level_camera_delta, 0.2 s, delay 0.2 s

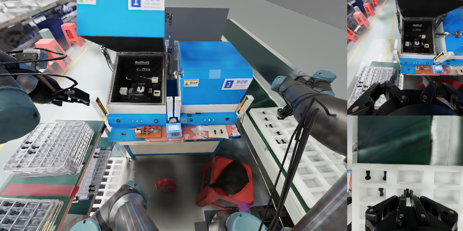R 695 632 522, 0 100 0, 99 0 10, 13. L -339 327 328, -4 87 49, 100 1 6, 88. Camera 750, 1 76 65, 100 -2 0

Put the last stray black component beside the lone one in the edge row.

R497458500500500500487
